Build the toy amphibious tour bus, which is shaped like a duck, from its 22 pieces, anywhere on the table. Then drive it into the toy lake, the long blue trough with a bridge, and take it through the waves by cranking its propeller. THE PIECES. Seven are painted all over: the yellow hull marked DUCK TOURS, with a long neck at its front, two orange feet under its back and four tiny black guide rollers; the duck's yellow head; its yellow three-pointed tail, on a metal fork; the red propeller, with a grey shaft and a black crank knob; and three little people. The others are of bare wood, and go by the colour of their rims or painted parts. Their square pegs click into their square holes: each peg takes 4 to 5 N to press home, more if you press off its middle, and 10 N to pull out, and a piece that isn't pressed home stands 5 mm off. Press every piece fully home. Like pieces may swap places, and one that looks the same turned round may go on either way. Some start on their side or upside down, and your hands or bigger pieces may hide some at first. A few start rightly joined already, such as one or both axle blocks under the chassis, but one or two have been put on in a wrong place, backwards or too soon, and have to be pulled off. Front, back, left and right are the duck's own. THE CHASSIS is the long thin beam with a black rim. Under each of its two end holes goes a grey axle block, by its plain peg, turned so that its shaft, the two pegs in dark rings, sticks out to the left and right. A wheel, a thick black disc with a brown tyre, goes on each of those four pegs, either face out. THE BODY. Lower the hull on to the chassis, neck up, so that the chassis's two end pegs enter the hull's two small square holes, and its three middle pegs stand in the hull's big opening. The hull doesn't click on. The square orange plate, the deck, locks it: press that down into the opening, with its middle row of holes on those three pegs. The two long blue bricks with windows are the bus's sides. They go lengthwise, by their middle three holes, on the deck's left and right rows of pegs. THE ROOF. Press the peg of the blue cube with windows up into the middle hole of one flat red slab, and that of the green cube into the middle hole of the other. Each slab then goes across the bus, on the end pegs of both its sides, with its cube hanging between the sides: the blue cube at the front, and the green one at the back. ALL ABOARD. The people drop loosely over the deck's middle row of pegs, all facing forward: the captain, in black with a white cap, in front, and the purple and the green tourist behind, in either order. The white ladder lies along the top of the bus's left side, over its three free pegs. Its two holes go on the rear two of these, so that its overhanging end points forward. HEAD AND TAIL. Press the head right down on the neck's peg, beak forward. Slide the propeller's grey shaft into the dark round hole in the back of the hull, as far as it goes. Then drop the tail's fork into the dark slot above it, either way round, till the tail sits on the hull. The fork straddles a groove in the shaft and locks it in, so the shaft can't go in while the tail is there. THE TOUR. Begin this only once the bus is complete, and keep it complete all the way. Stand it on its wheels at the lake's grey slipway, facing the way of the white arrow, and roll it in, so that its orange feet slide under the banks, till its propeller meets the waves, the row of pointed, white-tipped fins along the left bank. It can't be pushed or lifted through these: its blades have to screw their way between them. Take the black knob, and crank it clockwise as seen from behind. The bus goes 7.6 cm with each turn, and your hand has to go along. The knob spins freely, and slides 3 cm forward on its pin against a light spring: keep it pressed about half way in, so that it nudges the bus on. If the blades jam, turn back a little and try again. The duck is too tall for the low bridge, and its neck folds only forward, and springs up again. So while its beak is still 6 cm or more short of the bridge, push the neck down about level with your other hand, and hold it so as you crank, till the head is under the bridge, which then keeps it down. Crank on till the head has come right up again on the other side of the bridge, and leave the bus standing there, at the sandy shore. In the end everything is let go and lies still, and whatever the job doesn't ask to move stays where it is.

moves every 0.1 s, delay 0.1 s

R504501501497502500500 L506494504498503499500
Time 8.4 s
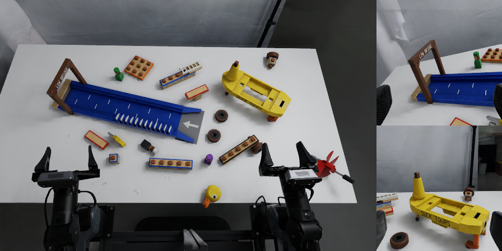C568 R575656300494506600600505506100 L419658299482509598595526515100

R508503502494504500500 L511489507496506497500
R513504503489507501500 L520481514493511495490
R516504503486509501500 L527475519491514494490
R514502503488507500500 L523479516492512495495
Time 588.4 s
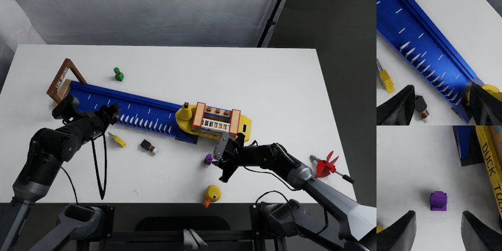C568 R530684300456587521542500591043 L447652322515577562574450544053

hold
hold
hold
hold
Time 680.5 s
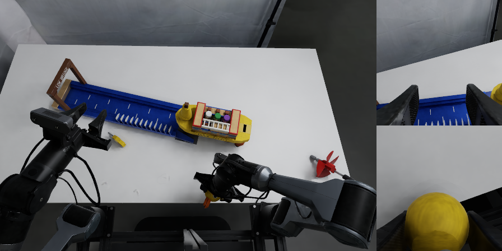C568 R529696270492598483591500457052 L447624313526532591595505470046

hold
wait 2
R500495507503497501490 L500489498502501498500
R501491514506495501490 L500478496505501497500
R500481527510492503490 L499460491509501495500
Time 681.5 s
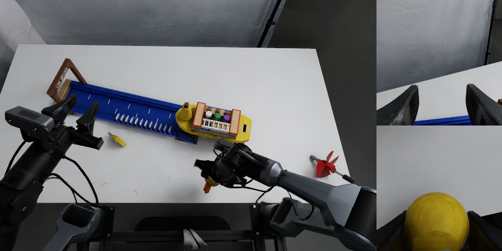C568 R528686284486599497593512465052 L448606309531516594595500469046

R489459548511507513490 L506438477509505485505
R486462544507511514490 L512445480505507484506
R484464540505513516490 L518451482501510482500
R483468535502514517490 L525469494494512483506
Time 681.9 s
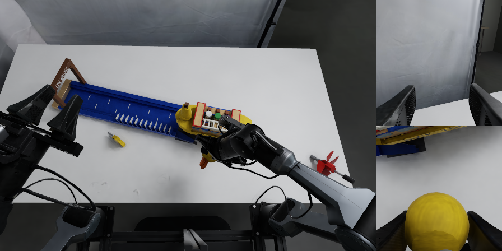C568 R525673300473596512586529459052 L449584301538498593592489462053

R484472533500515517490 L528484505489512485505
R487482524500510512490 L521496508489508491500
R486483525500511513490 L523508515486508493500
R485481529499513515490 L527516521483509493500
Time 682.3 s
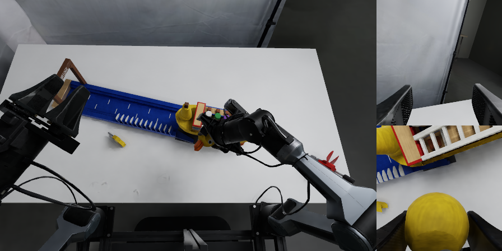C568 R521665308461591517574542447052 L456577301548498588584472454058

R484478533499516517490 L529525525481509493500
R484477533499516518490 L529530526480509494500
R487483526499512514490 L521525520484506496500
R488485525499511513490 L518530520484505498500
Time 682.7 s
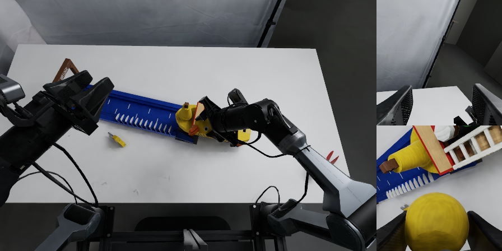C568 R518658317451584522558551436052 L465583309556509582577457453058

R489485525498512513490 L518534520483505498500
R490485525498512513490 L517535520483504498500
R491484526498512514490 L517539520482504499500
R491484526498512514490 L516541519482504499500
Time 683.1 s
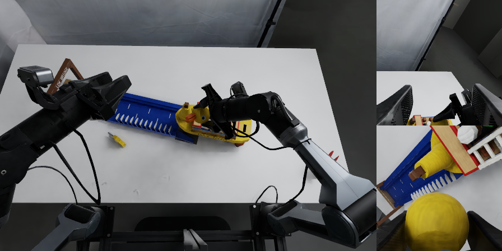C568 R515654323444578526543555428052 L470592315560520577573448457058

R491485526498512514490 L515541518482503499500
R492485526497512514490 L514543516482503499500
R493485527497512514490 L514545515482503500500
R493485526497512513490 L513545513482503500500
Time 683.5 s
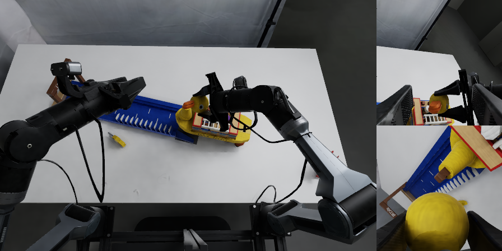C568 R513649329437572531527557422052 L475605321562533571572440465058

R494486526497512514490 L511545511482502500500
R494486526497512514490 L510546509482502500500
R495486526496511514490 L510547508482501500500
R495485528495512515490 L508548506482501501500
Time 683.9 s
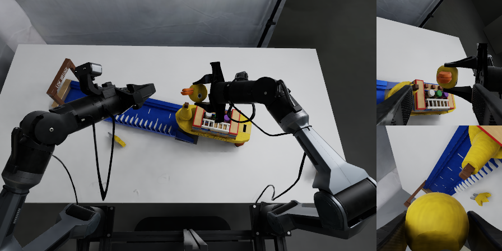C568 R512645336432565535510555417052 L478619325564545563571434475058

R495485529495513516490 L507548504483501502500
R496488525496511514490 L505539502486501501500
R495488526494511515490 L504532500488501501500
R494487527493512517490 L503528498490501501500
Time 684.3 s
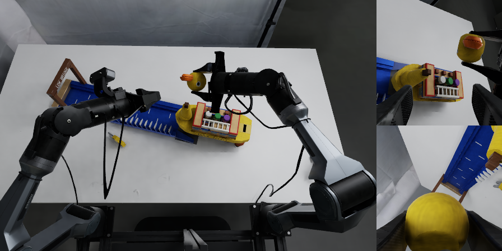C568 R510641343428557539493550414052 L479632327563555555572433485058

R489489526490512519490 L502519498492501501500
R486491524488511520490 L502512498494501500500
R476499510487505517490 L502507498496501499500
R468506498486500513490 L502505499497501499500
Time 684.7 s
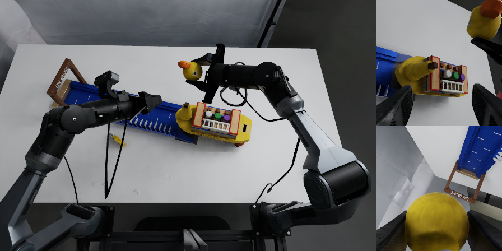C568 R507638348422548541476537410052 L480637326562559552573432489058

R473506495490498509490 L501505499
R472509485492494504490 L501504499
R472512477494491501490 L501505499
R471515472494489499490 L500505499
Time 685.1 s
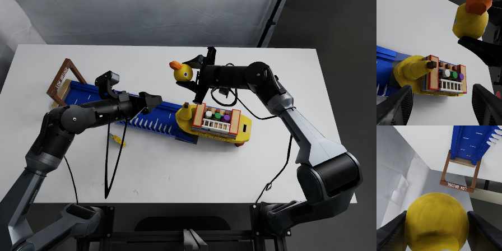C568 R499640346418546534476526407052 L480637326563559551572432489058

R479513479495492499490 L500504499
R484514480496492498490 L500504499
R487514481497492497490 L501504499
R487515480497492497490 L501504499
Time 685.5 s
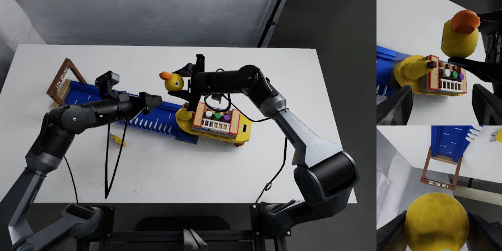C568 R494642339416548525485523404052 L480637326563559551572432489058

R488515481498493497490 L500504499
R489514484498494497490 L500504500
R492511489499495497490 L500504499
R494509490499496498490 L501504499
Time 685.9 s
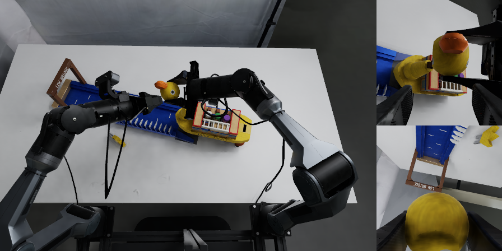C568 R491645334416551518492522403052 L480637326563559551572432489058

R494509491499496498490 L501504499
R493509490499496498490 L501504499
R493510489499496498490 L501504499
R494509490499496498490 L500504499
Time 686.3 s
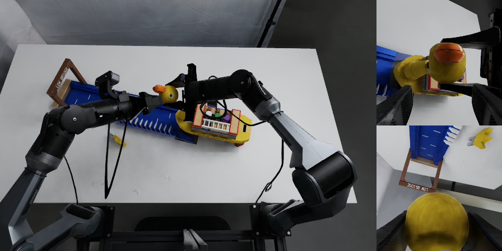C568 R490645332416552515496522402052 L480637326563559551572432489058

R495508492499497499490 L500504499
R496507495 L500503499
R496506496 L500502500
R497505497 L500502500
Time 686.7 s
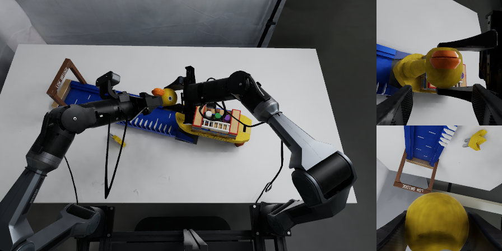C568 R489646330416553513498521402052 L480638326563559550572431490058

R496505497 L500502500
R497505497 L500502500
R497505497
R497505497
R497505497
R496505497
R497503498
R497503498
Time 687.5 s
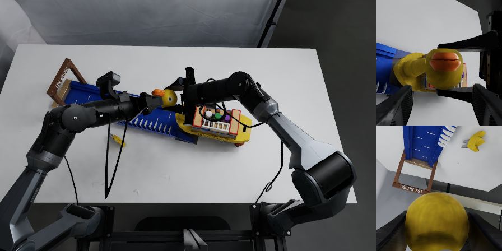C568 R489647330417554513499522402052 L480638326563560549572431490058

R497503499
R497503499
R497502499
R497503499
R497503499
R497503499
R497503499
R497503499
R498502499
R498502499
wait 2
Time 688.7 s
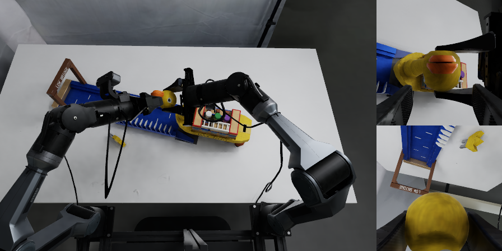C568 R489648329417554512499521402052 L480638326563560549572431490058

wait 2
L503503503
L506505505
L510509509
L513509512502500500500
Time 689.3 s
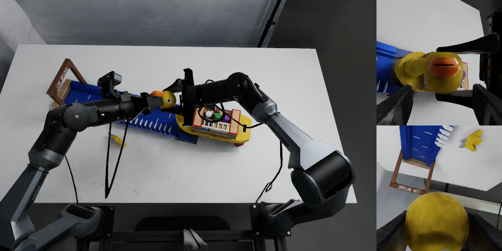C568 R489648329416554512500521402052 L481640327563560548572432491058

L512507511
L511506509
L509504508
L509504507
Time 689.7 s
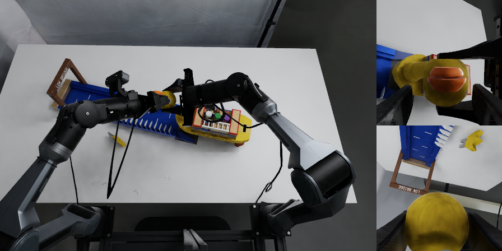C568 R489648329416554512500521402052 L484643330563561548573432490058

L507503506
L507502506
L507502506
L507501505
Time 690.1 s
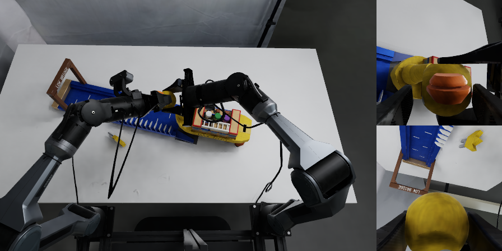C568 R489648329416554512500521402052 L486645331563561548573432490058

L506500504
L505499504
L504498503
L503498502
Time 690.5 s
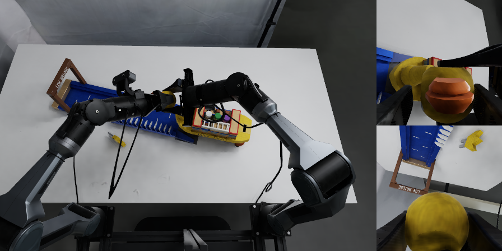C568 R489648329416554512500521402052 L487646332563561548573432491058

L503497502
L503497502
L502497501
L502497501
L502497501502500499460
L502497501502500499460
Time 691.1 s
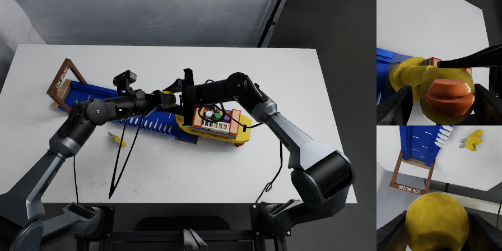C568 R488648329416554512500520402052 L488646332563561548573432490052

R501498501 L501498502502500500460
R501497501 L500497503502499500460
R501498501 L500497502502499500460
R501498501 L500497503
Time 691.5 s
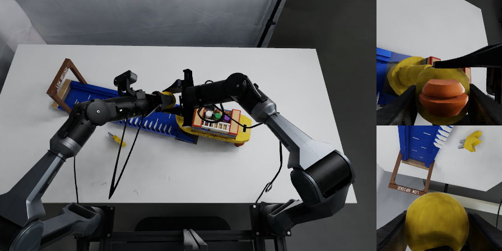C568 R488648329416554511500520402052 L488646332564560548572432490046

R501498501 L500497503
R501498501 L500497503
R501498501 L500497503
R500498500 L500497503
R500498500 L500497502
R500498500 L500497502
R500498500 L500497502
L500498502
L500498502
L500497502
L500497502
L500497502
L500498502
L500497502
L500498502
L500498501
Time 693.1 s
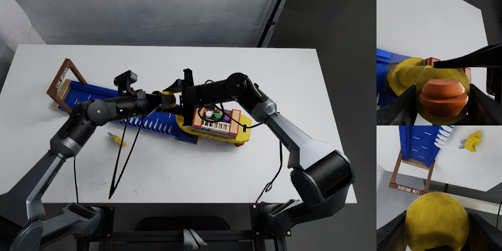C568 R489648329416554511500521402052 L488646332564560548572432490046

L500498501
L500498501
L500498501
L500498501
L500498501
L500498501
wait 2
R500500500500500500515
R500500500500500500515
R500500500500500500512
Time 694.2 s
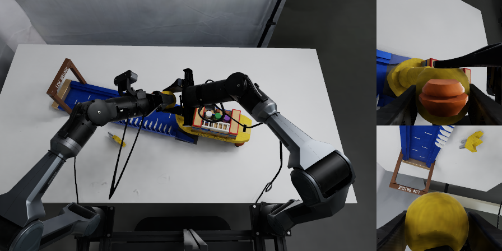C568 R489648329416554512500521402058 L488646333563560549572432490046

hold
L500501498
L500501498
L500501498
R505498500 L500501498
R511495500 L500501498
R518489497 L500501498
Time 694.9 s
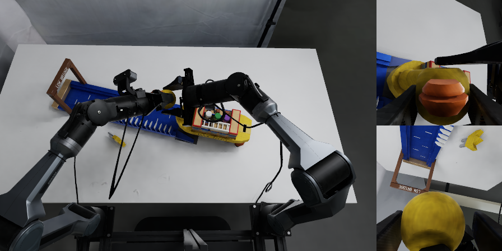C568 R489647329416553512499520402065 L488646333563559550572432490046

R525485496 L500501498
R528479494503500499500 L502502498497500498490
R529476493505500500500 L504502499494499496490
R526470493509500501500 L507503500490498493490
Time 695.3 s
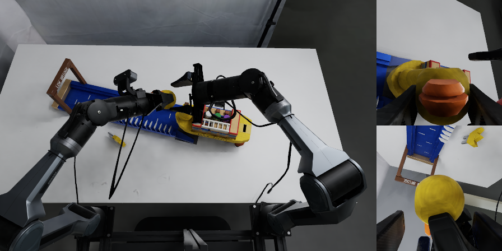C568 R496640329416552514499524403065 L488646333563559550572431490046

R522467492512500501500 L509504501487497491490
R517471493512499501500 L509504502488496491490
R517471492514500500500 L510503502487496490490
R519469492516500500500 L511503502486495489490
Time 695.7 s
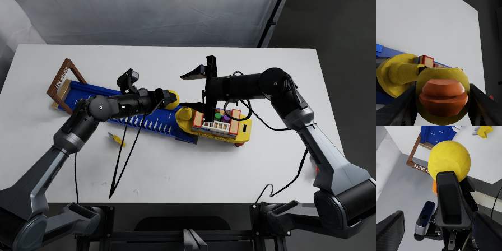C568 R502628327414547521497536407065 L491646333567559545566425499046

R518471493515500500500 L510502501487496490490
R522472493516500499500 L511502502485496489490
R525473494518501499500 L513502502483495487490
R519481496514501499500 L510502502487496490490
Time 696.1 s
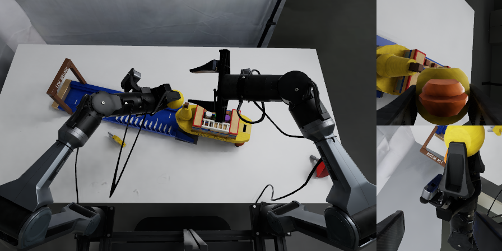C568 R507619324413542527497550413065 L494647334571557542559420511046

R521498503512502496495 L510501502486496490490
R524512511510502493495 L511500503484496489490
R524526518506503492500 L512500503483496488490
R520534520502502492500 L511501502483496488490
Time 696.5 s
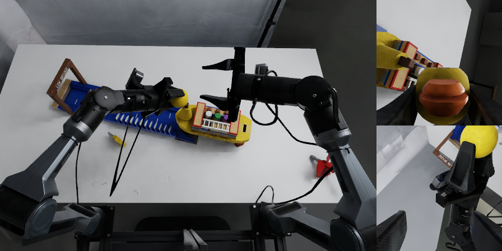C568 R514615325415539535497563423061 L497647335575555537549416525046

R516538520498502493500 L510500502485496489490
R514543521496502494500 L510499503485496489490
R513545520494501494500 L511498504485496489490
R511539518495501495500 L509499503486497490490
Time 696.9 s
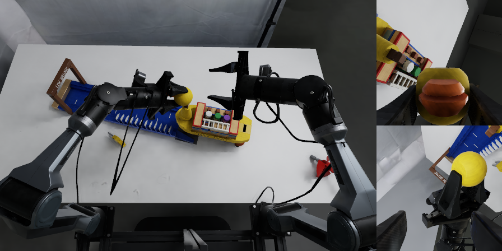C568 R521626330419546537501564423061 L500647337580550533535417542046

R509532515495501496500 L510498503484497489490
R507528511495501497500 L511498504483497488490
R505521508496501498500 L508498503487497490490
R504515506498501499500 L508498503486497489490
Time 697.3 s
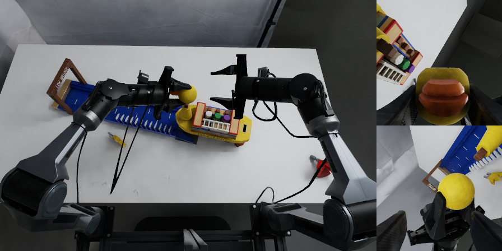C568 R523634334421550535503560420061 L503647339584546529524421556046

R503510504 L509496505484497488490
R503508504 L510496506481497487490
R502507504 L509496506482497487490
R502507504 L507496504485497489490
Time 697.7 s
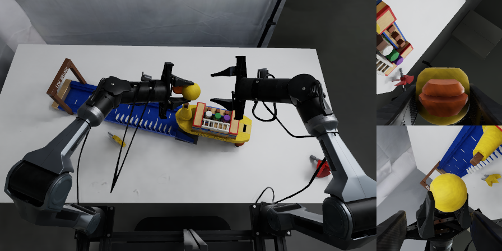C568 R523636334421551534504560420061 L506646341588540526512428568046

R502507504 L506496504487498490490
R502506505 L506495505488498490490
R502506505 L505496504489499491490
R502506505 L505496503490499492490
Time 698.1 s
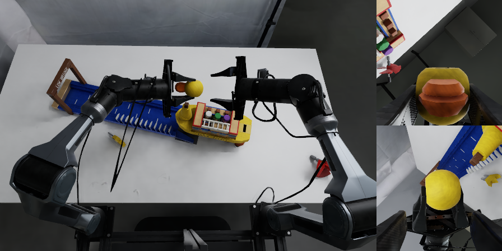C568 R523636334421551534504560420061 L508646343591534525503436577046

R502506505 L504497503491499493490
R502506505 L503497501494500495490
R502506505 L501498500496500497490
R502505504 L501498499497500498490
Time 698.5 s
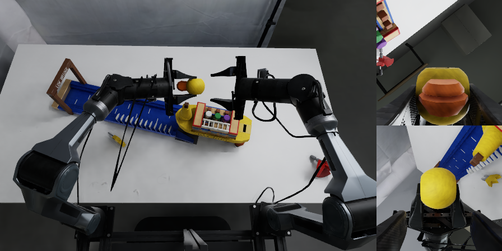C568 R523636334421551534504560420061 L509645345592531524498442581046

R502504502 L501498499497500498490
R501502501 L501498499498501498490
hold
hold
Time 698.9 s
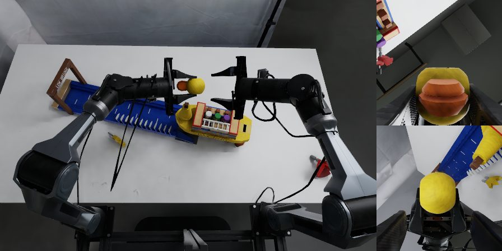C568 R524637335421551535503560420061 L509645345592531524498442582046

hold
hold
hold
hold
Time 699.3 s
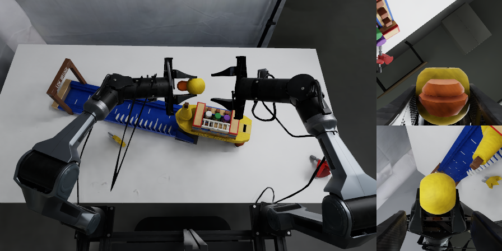C568 R524637335421551535503560420061 L509645345592530523498443582046

hold
hold
hold
R495503502
R491505503
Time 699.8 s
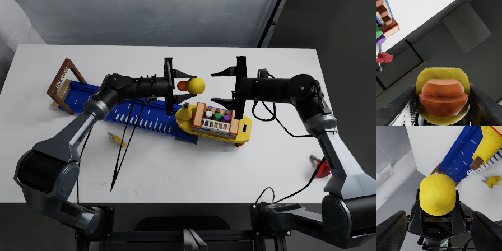C568 R524637335422551535503559420061 L509645344593530523498443582046

R485508506
R482509506
R484507505500498500500
R486505504
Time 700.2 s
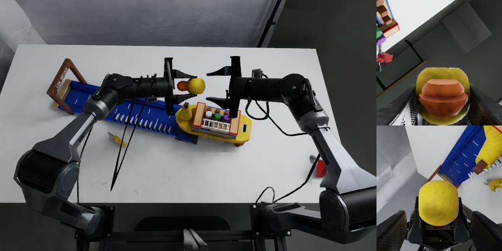C568 R520640338422552535502559419061 L509645345593530523498443582046

R488503504
R488501504
R490499503
R490498503
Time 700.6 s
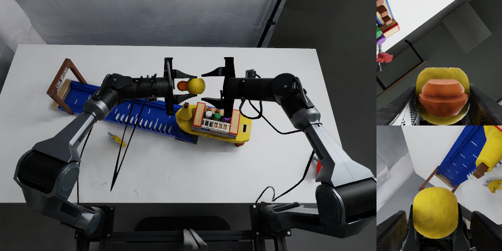C568 R517643339422552534503558419061 L509645345593530523498443582046

R490498503
R491498502
R492498502
R493497501
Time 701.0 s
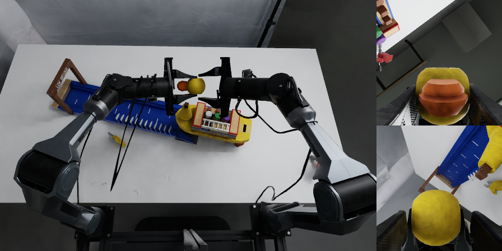C568 R515644340422552534503558419061 L509645345593530523498443582046

R495497501
R496496500
R496495500
R496495499
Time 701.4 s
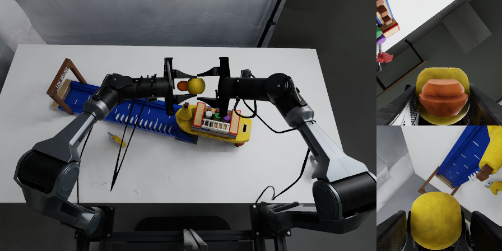C568 R514645340422552534503558419061 L509645345593530523498443582046

R496495499
R496495499
R497495499502499501460
R497495499502499501460
R497496499502499500460
R497496498501499500460
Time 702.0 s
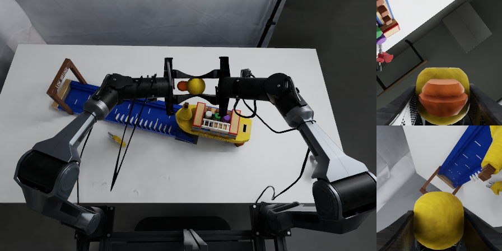C568 R514645341422552535503559419045 L509645344593530523498443582046

R497496498501499500460
R497496498501499500460
R497496498
R497497498
R497497498
R497497498
R497497498
R497497498
R498497498
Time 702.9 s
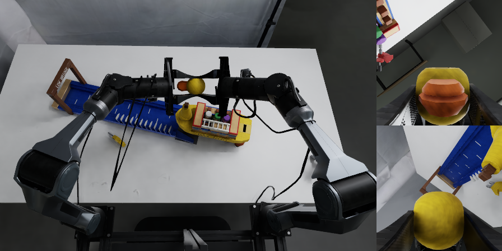C568 R514645341422552535503559419045 L509645344593530523498443582046

R498497498
R498497498
R498497498
R498497498
R498497498
R498497498
R498498498
R498498498
R498498498
R498498498
R498498498
R499498498
R499498499
R499498499
R499498499
R499498499
R499498499
R499498499
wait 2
L500501500499500500515
